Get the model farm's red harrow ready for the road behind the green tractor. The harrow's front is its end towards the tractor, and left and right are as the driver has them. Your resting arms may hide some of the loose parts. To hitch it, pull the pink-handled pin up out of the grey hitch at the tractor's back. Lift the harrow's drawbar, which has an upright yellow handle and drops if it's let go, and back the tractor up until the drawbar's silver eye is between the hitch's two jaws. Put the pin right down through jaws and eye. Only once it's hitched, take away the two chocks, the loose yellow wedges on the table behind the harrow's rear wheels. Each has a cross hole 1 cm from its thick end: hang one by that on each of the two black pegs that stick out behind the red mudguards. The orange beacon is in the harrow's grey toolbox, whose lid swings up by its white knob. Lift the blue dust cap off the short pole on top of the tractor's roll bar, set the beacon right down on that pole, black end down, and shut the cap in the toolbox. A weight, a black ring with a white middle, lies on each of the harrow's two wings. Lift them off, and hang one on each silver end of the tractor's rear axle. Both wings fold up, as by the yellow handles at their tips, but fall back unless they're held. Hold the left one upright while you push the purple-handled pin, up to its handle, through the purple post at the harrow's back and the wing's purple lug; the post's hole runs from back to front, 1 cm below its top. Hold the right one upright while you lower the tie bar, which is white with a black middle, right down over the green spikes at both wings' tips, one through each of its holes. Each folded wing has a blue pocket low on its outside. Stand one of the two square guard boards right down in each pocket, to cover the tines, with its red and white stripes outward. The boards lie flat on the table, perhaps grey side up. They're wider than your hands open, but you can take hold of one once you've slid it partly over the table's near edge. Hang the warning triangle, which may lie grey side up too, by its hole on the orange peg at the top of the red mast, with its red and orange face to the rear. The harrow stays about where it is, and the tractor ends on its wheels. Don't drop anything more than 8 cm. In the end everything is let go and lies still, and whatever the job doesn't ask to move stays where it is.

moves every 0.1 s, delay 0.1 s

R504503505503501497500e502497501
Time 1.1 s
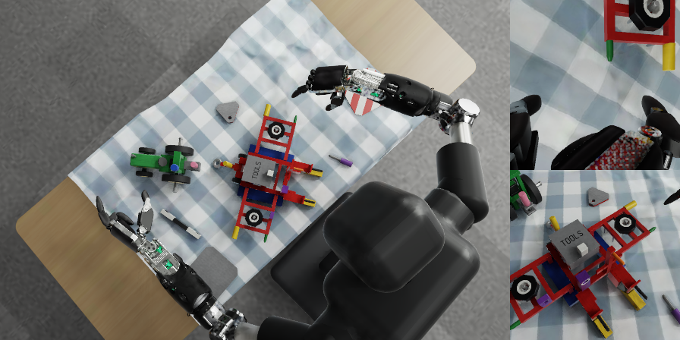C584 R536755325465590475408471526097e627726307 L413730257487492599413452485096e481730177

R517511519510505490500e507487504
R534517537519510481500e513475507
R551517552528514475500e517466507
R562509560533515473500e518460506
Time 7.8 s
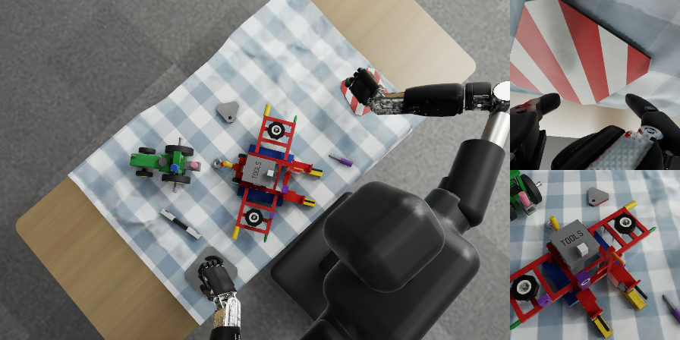C584 R578767343526582551411500546065e639700309 L463766205455589505513500599066e484689138

R500503499 L503503500
R500504499 L501504500
R499505499 L500505500
R500505499 L500504501
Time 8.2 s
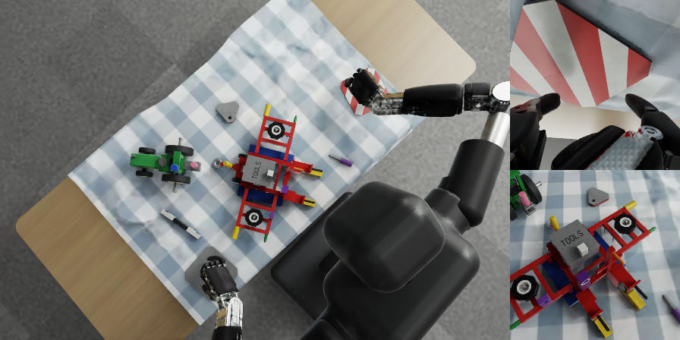C584 R578768343526582551411500546065e639701309 L464767204456589505512500599066e484691138

R500504499 L501504501
R500504499 L501504501
R499505499 L500503501
R499505499 L500503501
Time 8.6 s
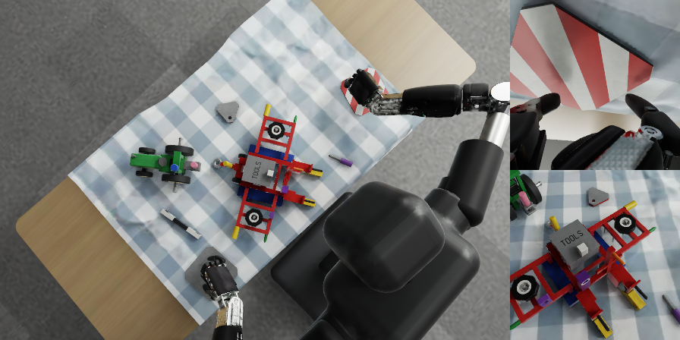C584 R578770343526582551411500546065e639702309 L464769204456589505512500599066e485692137

R499505499 L500504501
R499503499 L501503502
R499502499 L501502502
L500503501
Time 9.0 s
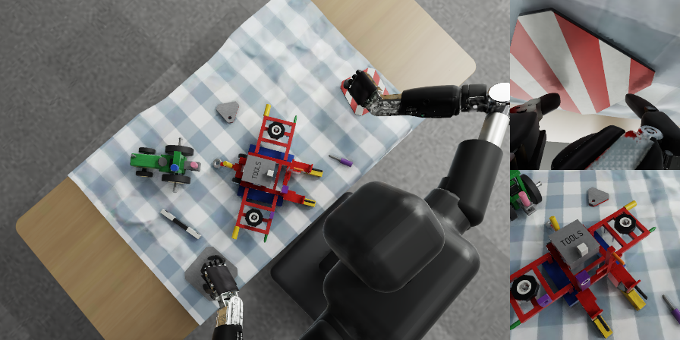C584 R578771343526582551411500546065e638703309 L464770204456589505512500599066e485694137

L500504501
L500504501
L500502501
hold
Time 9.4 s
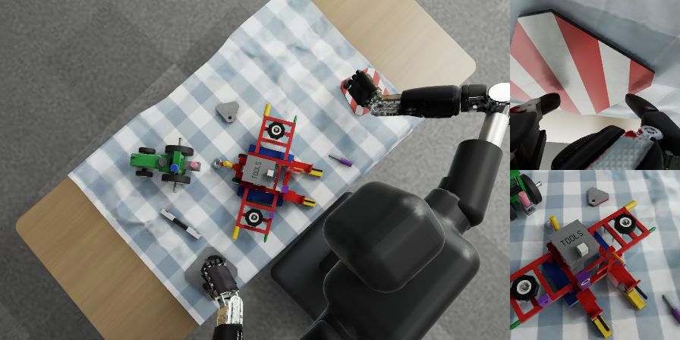C584 R578771343526582551411500546065e638703309 L464771204456589505512500599066e485695137

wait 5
R501501500 L501502500
R501503500 L500503500
R501504500 L500504500
R500503500 L500502500
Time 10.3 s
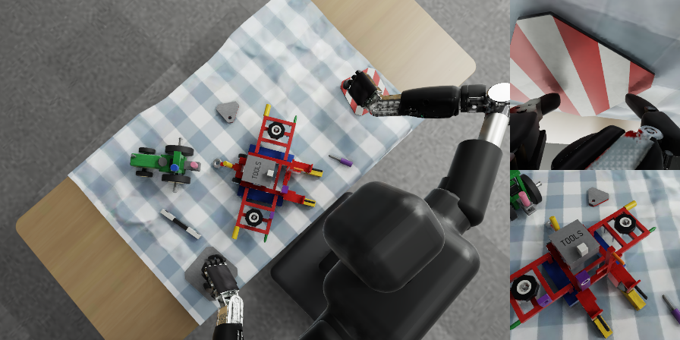C584 R578772343525582551411499546065e638703309 L464772205456589506513500599066e485696138

hold
hold
hold
R500502499 L499501500
R500503499 L499503500
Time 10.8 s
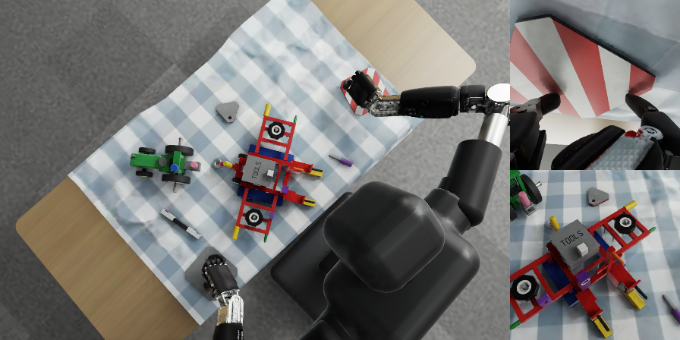C584 R578772343525582551411499545065e638704309 L464772205456589506513500599066e485697138

R500504499 L500504500
R501504499 L501504499
R501504499 L501503498
R501504498 L502503498
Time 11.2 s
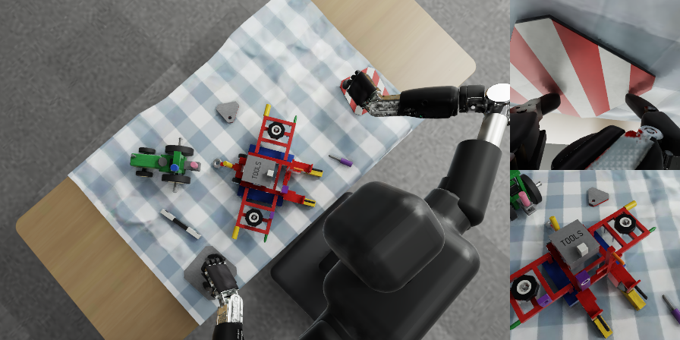C584 R577772343525582551411499545065e638704309 L463773205455589506513500599065e485697138

R501504498 L502503498
R501504498 L502503498
R501504498 L502503498
R501504498 L502503498
R501504498 L502503498
R501504498 L502503498
R502504498 L502503498
R502504498 L502503498
R501504498 L502503498
R502504497 L502503498
R506504493 L504503495
R510504489 L507503492
R513504485 L510504489
R513504485 L510504488
R513504486 L510504488
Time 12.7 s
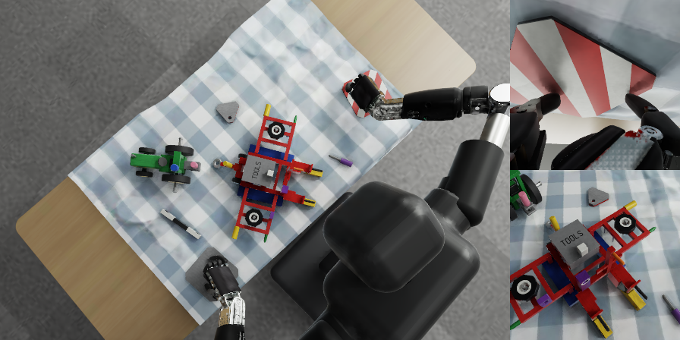C584 R580772340524582552411497545065e640702308 L465772204454589507513499599065e485696137

R510504490 L507504491
R510504489 L508504490
R512504487e507499495 L509504488
R514504486e509498494 L510504487
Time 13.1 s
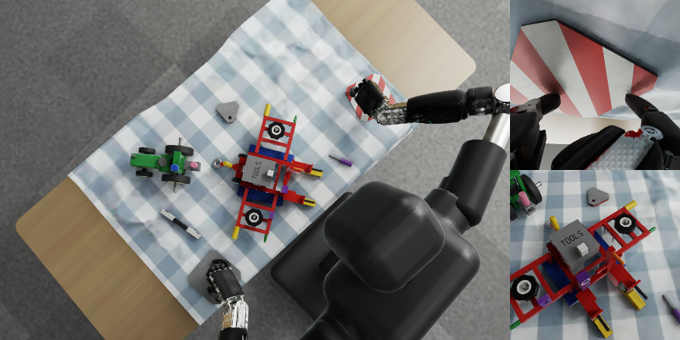C584 R583772337524582552411497545065e641700307 L467772201454589507513499599065e486694136

R513504486 L511504487
R513504485 L511504486
R514504485 L511504486
R512504488 L509504489
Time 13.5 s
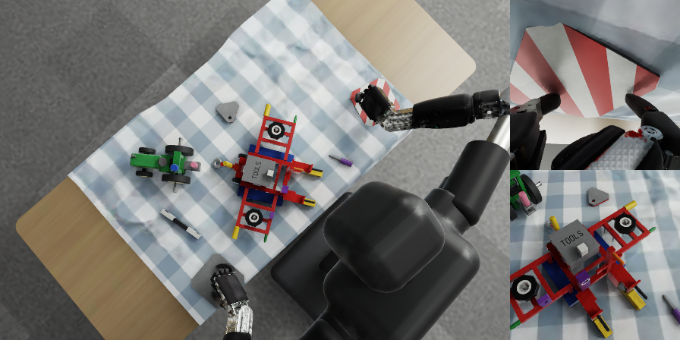C584 R587772332524582552411497545064e644698306 L470772198454589508513498599065e487692135

R512504488 L508504490
R513504487e508500494 L509504489
R514504485e509501492 L510504488
R513504485 L509504488
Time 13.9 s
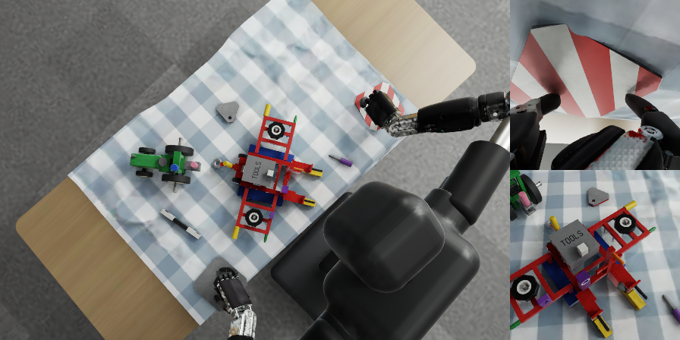C584 R590772329524582553411498545064e646696304 L472772196454588508513498599065e487690135

R513504485 L509504488
R514504485 L510504488498499498500e507499494
R512504488498501498500 L508504489498499498500e507500493
R500500500500500500500 L500500500500500500500
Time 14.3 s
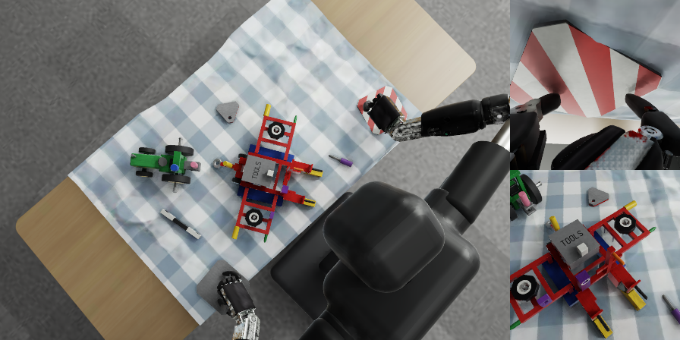C584 R593772325524582553411497545064e647695303 L475772193454589507513499599065e488689134

R500500500500500500500 L500500500
R498500503
hold
hold
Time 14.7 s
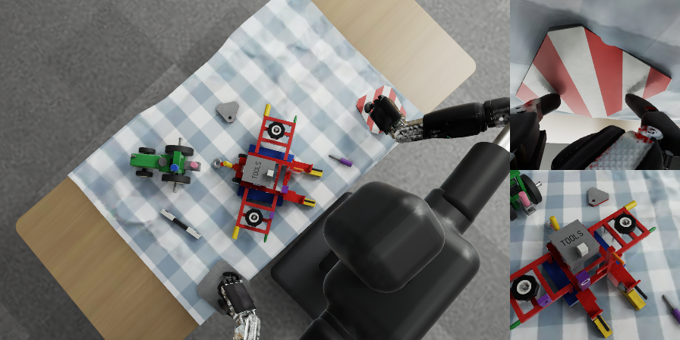C584 R593772325524581553411497545064e649696302 L475772193454588508514499599065e489689133

hold
hold
R504501496 L502501497
R508501491 L504501495
R511502487 L505502494
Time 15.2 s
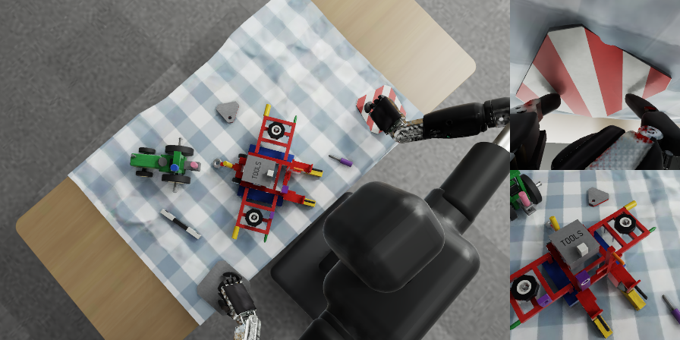C584 R593772325523581554410496544064e649696302 L475772192454588508514498599065e489689133

R512502487 L505502494
R512503487 L506503494
R512503487 L505503495e507503494
R512503487 L503503496e508504494
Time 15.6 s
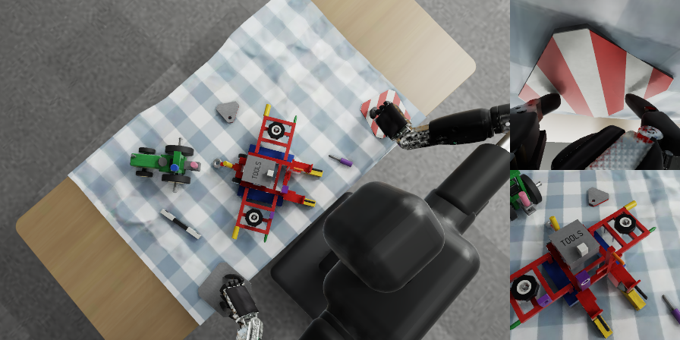C584 R597772321523581554410496544064e652696298 L476772191453588509514498599065e489689133

R512503486 L503503497
R512503486 L503503497
R512503487 L503503497
R511503489 L503503497
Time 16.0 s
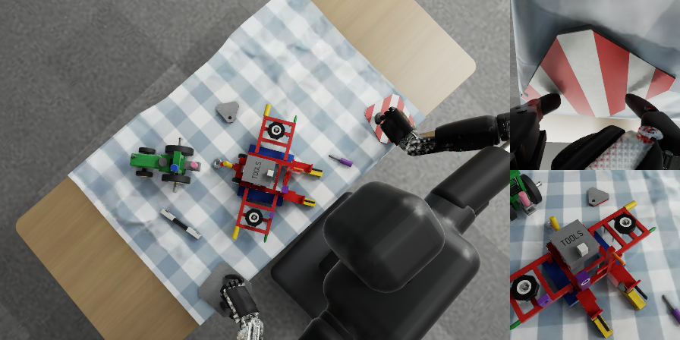C584 R601772317523581555410496544064e656696294 L476772191453588509514498599065e491689131

R510503490e512504484 L503503497
R509502491e513507482 L503502497e506503495
R509502491 L503503497e507504495
R508503492 L502503497
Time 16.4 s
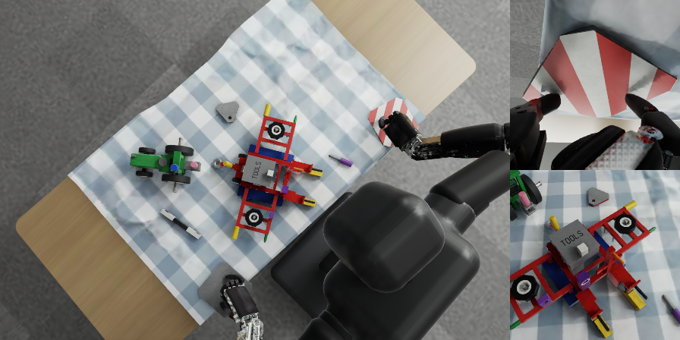C584 R604772313523581554410496544064e660697288 L476772191453588508514498599065e492690131

R507502492e509506484 L502502498
R508502492e512508479 L502502498
R508502493 L502503498
R506502494 L502503498
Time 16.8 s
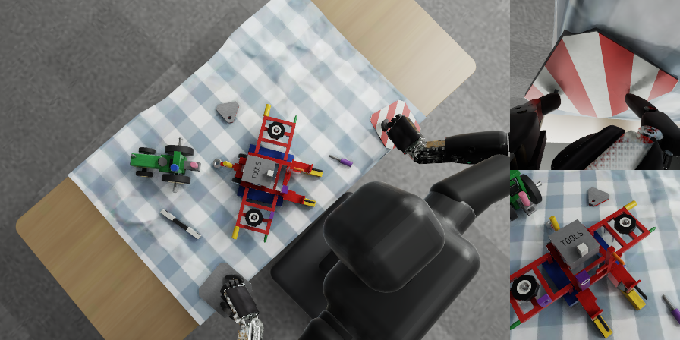C584 R605772312523581554410496544064e663699283 L476772191453588508514498599065e492690130

R505502495e508508482 L502502498
R505502495e510511477 L502502498
R506502495 L502502498e506504496
R506502495 L502502498e506504495
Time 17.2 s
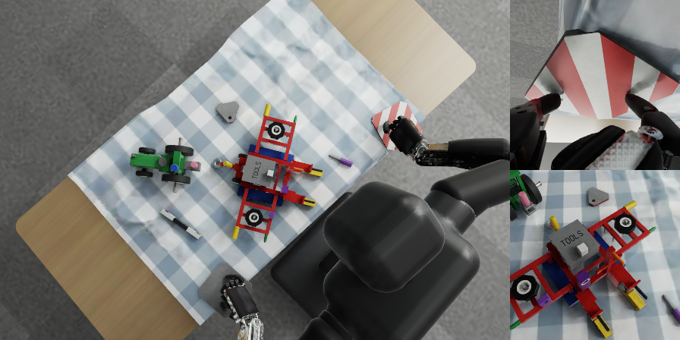C584 R606772310523581554410496544064e666701277 L476772191453588508514498599065e493690130

R505502495e506508481 L502502498
R505502495e507511477 L502503498
R505502495 L502503498
R505502495 L502502498
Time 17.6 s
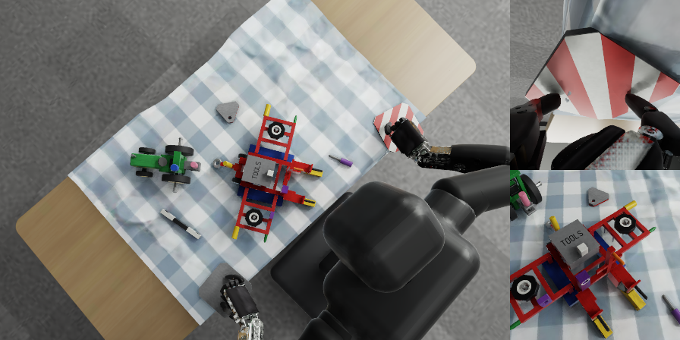C584 R607772309523581554410496544064e667704272 L476772191453588508514498599065e494691129

R505502495 L502502498
R505502495e504505484 L502502498
R505502495e504506482 L502502498
R504502497 L502502498
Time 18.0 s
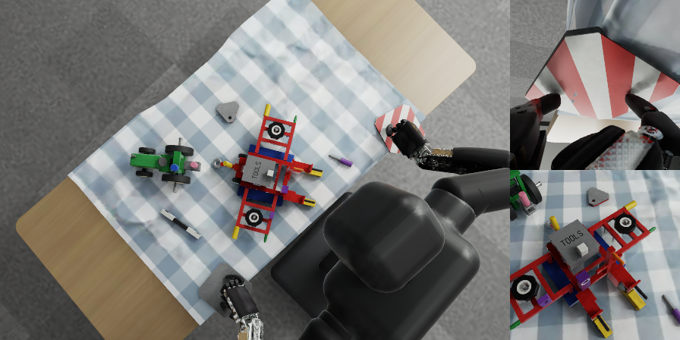C584 R608772308523581554410496544064e668704268 L476772191453588508514498599065e494691129

R503502498 L502502498
R502502498 L502502498
R502502498 L502502498
R502502498 L502502498
R502502498 L502502498
R502502498 L502502498
R502502498 L502502498
R502502498 L502502498
R502502498 L502502498
R502502498 L502502498
R502502498 L502502498
R502502498 L502502498
R502502498 L502502498
R502502498 L502502498
R502502498 L502502498
R502502498 L502502498
R502502498 L502502498
R502496498 L503496498
R502490497 L504491498
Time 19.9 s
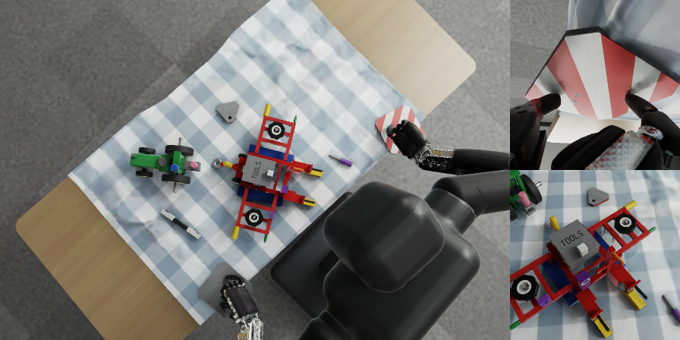C584 R609772307524581553410497544064e669705267 L477772190454588508514498599065e494690129

R500487499 L501488499
R496488500 L499488503501500499500
R493489501500498501500e501498498 L498487507502500499500
R491489501499497501500e500498499 L497487510503500499500
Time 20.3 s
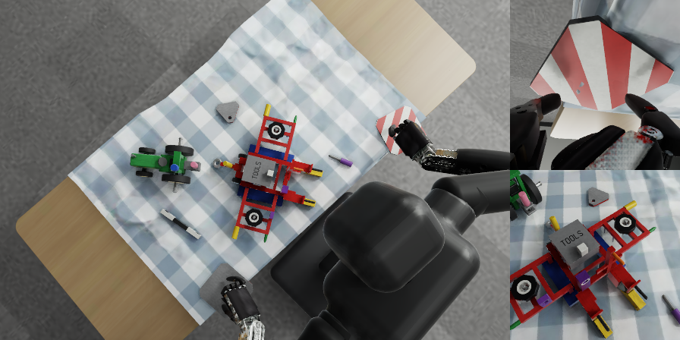C584 R608768307524582553410498544064e669702266 L478768191455589508513498599065e492685130

R492489501499498502500 L497487510503501499500
R492488501 L497487509502501499500
R493490501500498501500 L498491507e500495500
R491493501499497501500 L497493509503501499500e502500498
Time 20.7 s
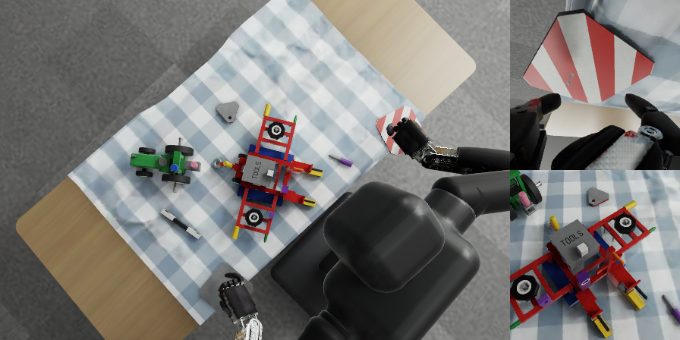C584 R605764307521583552409496542064e669701267 L477763194457590511513495599065e491682132

R488494502499496501500 L497494512504500497500
R486494503500496502500 L495494513504500497500
R486494503500497502500 L495493515504501498500
R486494502499497502500e495498517 L494493515504501499500
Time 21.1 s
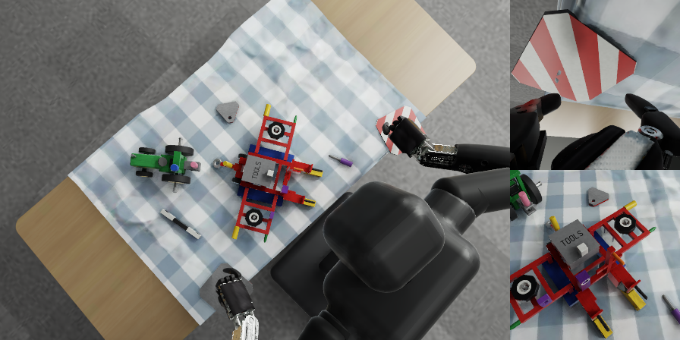C584 R601762307517584552408495538064e668702270 L476761198461591515513490599065e491682132

R485494501499496502500e495496518 L494492515504501498500
R485494502499496502500 L494493515504501498500
R486495502499496502500 L494493515504501499500
R491496501500497501500 L496495510503500499500
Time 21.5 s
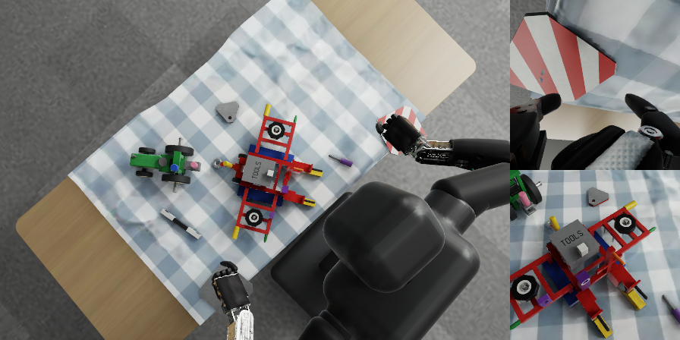C584 R595760308512585551406493533064e666702275 L473759204464591520514484598065e491684132

R491496501499497501494 L496495509503500499506
R488496501499496502494 L496495512503500499506
R485495502499496502500e492495518 L495493515503500499500
R485495501499496501500e491494521 L495493515503501498500e495505504
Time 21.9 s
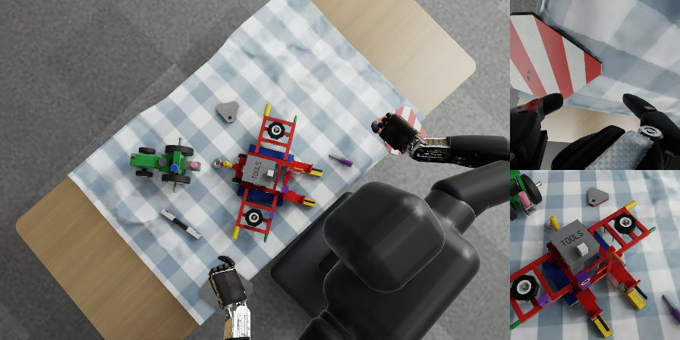C584 R591759308509586550405492530059e665703278 L472757207466591522514481597065e490686132

R486495501500496501500 L495493515503501498500
R487495501499496501500 L495494515503501499500
R486495501499496501500 L495494515503500499500
R486495502499496502500e491495517 L495494515503500498500
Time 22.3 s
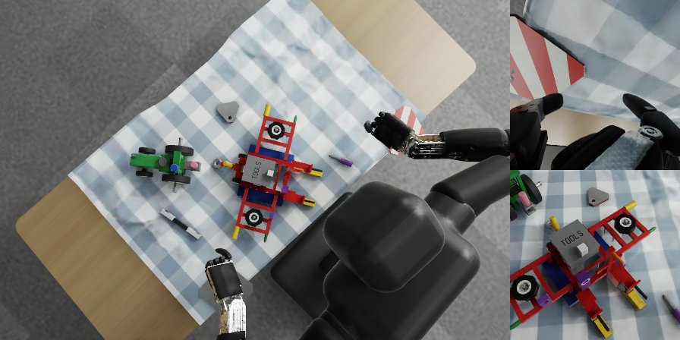C584 R586757309505587549404491525059e662702284 L471755213469592526514478596065e489689133

R492497501499497501500e493491514 L497495510
R492497501500497500500 L497495510
R488497500500496500500 L497495513502500499500
R486496500500495501500 L496494516503500499500
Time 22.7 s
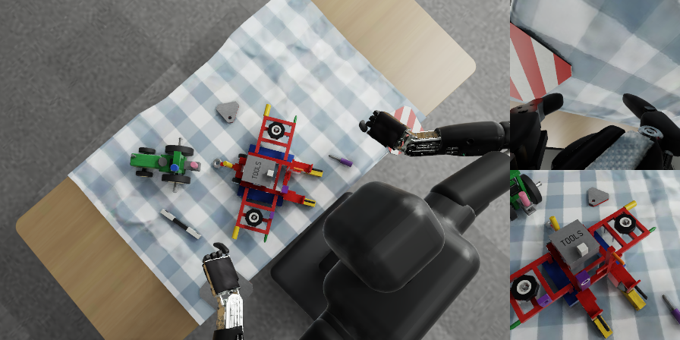C584 R581756309501588548403490521059e659700289 L469754217471592527513475596065e488692134

R486495500499495501500e489493516 L496494515
R486495500499495500500e487490517 L497493515502501499500
R486495500500495500500 L497493516
R487496500500495501500 L496493516502500499500
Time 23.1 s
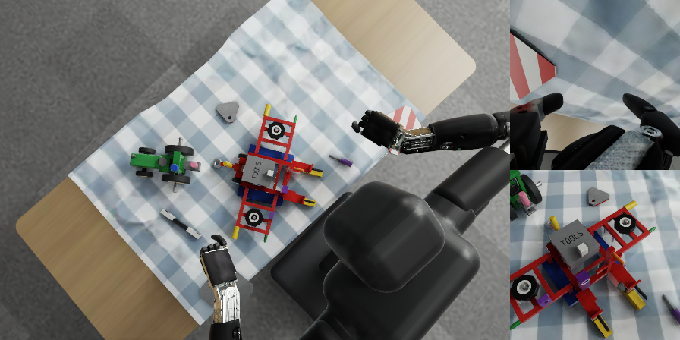C584 R576754309498588547402490514059e655699295 L468752222473592529513473595065e487697136

R487496500500495501500 L496493516
R491497500e490491511 L497495510502500499500
R492497500500497500500e489489512 L498495510502501499506
R489496500500495499500 L497495513501500499506
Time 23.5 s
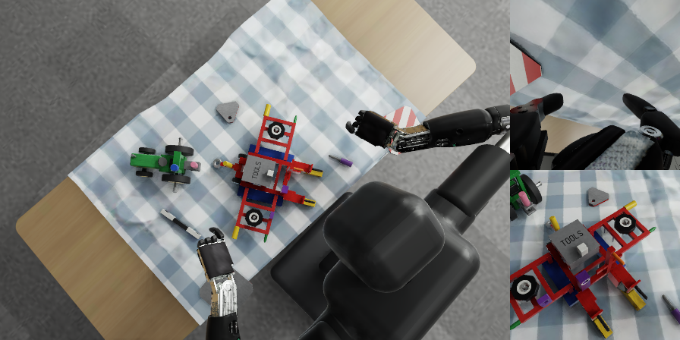C584 R571753308494589546401489509059e652699299 L467750227474592531513472595065e485701139

R487496500499495500500 L497494515
R487496500499496501500 L497493516e493506511
R487496499500496500500e490499509 L497493516
R487496499500495500500e489497510 L496493516501501500500
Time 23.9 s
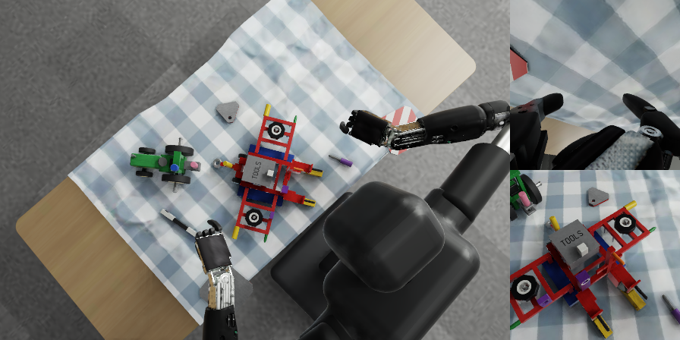C584 R566752308492589544401489502059e649700301 L466749232475592531512471595067e483704142

R488495500500495500500 L497494515
R488495500499495500500 L497493515501500499500
R492497499 L498495510
R492497499500498501500 L498495511501500500505
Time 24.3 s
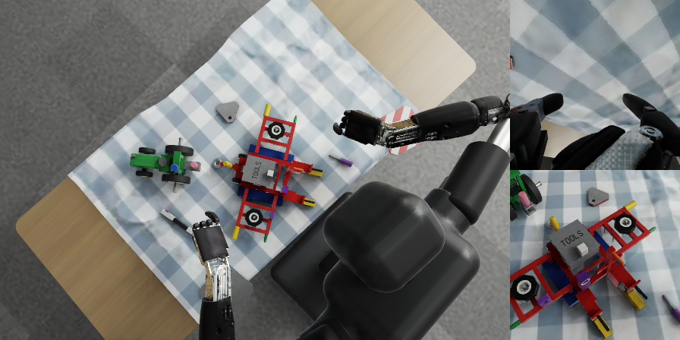C584 R562750308489590543401490496059e645701304 L465747237476592531512471595067e481707146

R489497499500496500500e491498507 L497496513500500500505
R488496499500495500500e489497508 L496494516
R488495500500495500500 L496494516
R488496499500496500500 L497494516500500500500
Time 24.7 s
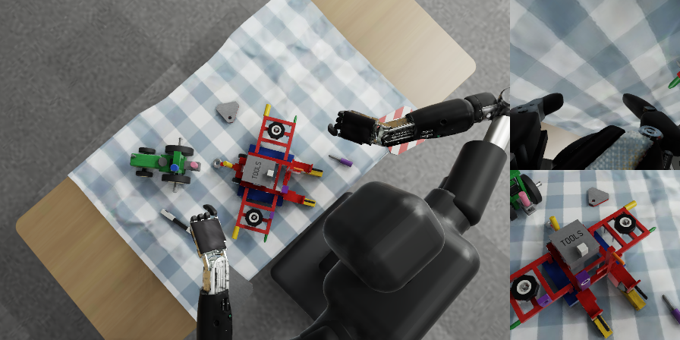C584 R557749307486590541401490489059e642703307 L463745243476592531511471595069e479710151

R488496499500496501500 L497494515
R487496499500495501500e490500506 L497493516
R487496499499495500500e489498507 L496494516500500500500
R493497501 L498495510
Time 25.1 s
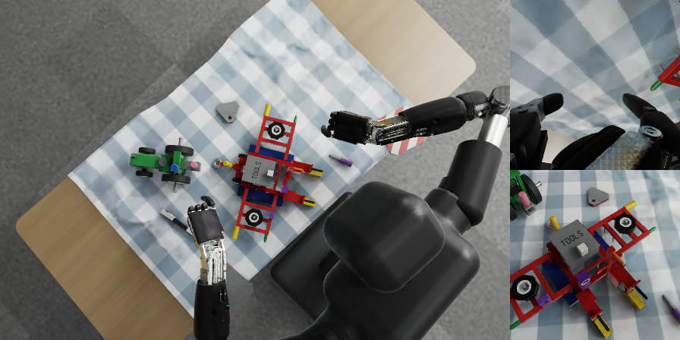C584 R552748307484590540402489484059e639705308 L462744248477593530511472595069e477712155

R493498500500498500494 L497496510499501500506
R490497498500496500494 L496496512498500500506
R488496498500495500500 L495495515499500501505
R488496499500495500500e489498506 L495495516
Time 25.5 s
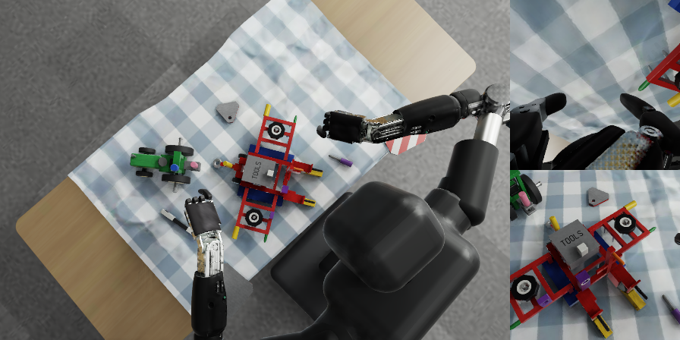C584 R549747306482590539403490478054e636707310 L460743252477593527511475596072e476713160

R488496499499496500500e489495507 L495495516499500501500
R489495500500496500500 L495495515498500501500e493496517
R489496499500495500500 L495495515e493494517
R488497498499495500500 L494494515499499502500
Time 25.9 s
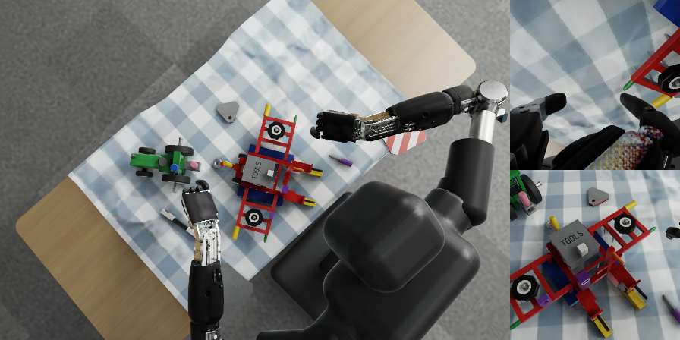C584 R544746306480591537405490472054e631707312 L458742257476594525511477597072e474714166

R493498499 L497496510
R493497499500498500500e493495504 L496496510499500501506
R491497499500496500500e490494505 L493497512498500501506
R489496500500495500500 L493496515498500502505
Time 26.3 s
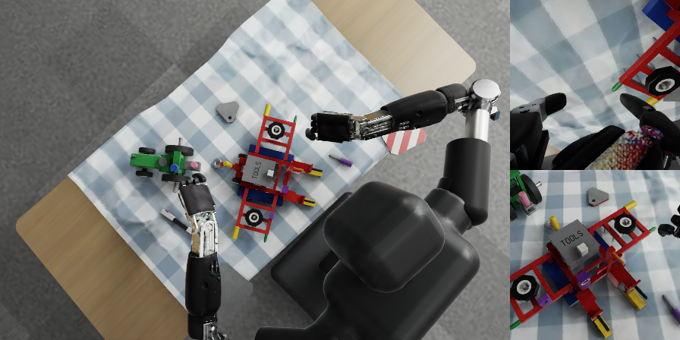C584 R540745305478591535406490466054e627708314 L456741262474594522510480598075e472713172

R489496499500496500500 L494497515497500502500e494491518
R488496498500496500500 L494497515497500502500e494489518
R488497498500495500500 L492494515498499503500
R489497499499495500500e489495505 L493496515498499502500
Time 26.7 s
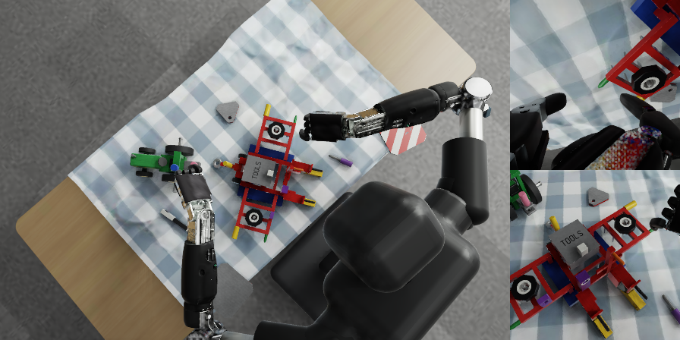C584 R536744305476591534409491461054e624709315 L453741267472594517510485598076e470711178

R489496499499496500500e489493505 L494497515498500502500
R494496501 L496497509
R493498498500497499500 L496497509498500501505e496489511
R490498498500496499500 L493498511496500502505e496487516
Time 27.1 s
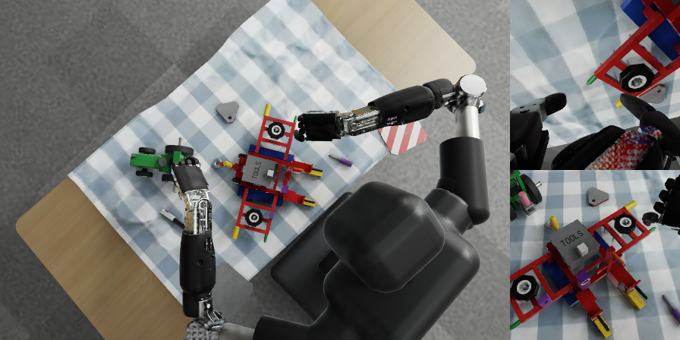C584 R532743304475591532411491456053e620708316 L451741271470595514510488599076e470710184

R488497498500495500500 L490495514497500504500
R489497498500495500500e489495503 L492497514497500503500
R488497498499495500500e488493504 L493498514496499502500
R489496499500496500500 L493497514496499502500
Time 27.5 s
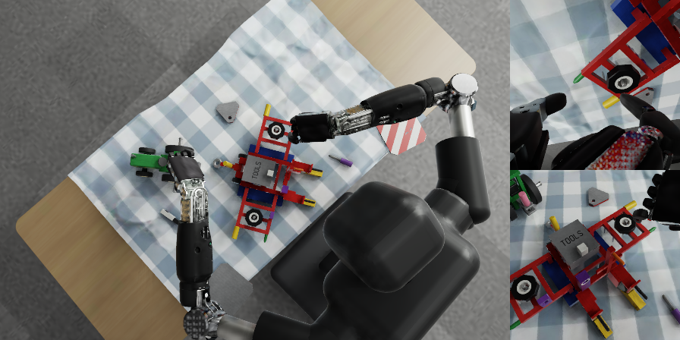C584 R527742303473592530414491450053e615708317 L448741275467594508509495599078e469707190

R489497498500496500500 L493497515497500503500e500490519
R489497498499495499500 L493498514497500503500e500488519
R487498497499495499500 L495496509
R486498497500495500500 L499497505
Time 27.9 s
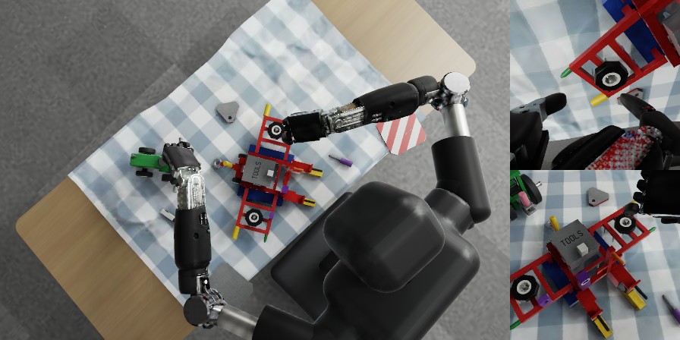C584 R523741302473592527418492444053e610708318 L444741280464593502508500600078e470705197

R486498496500494499500e485495502 L501498502
R486497497500494499500e485493502 L501498502
R486497497500495500500 L501498501
R486498496499495500500 L501498501e498491501
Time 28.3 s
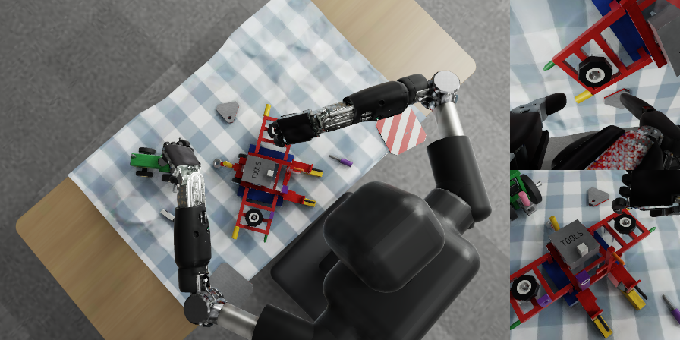C584 R516740301471593525423493437053e604707318 L444741281464593502508501600078e470704198

R488498497499495499500 Le498490501
R488499497499495499494 L497497500
R487500496500495499494
R487500495500495499500
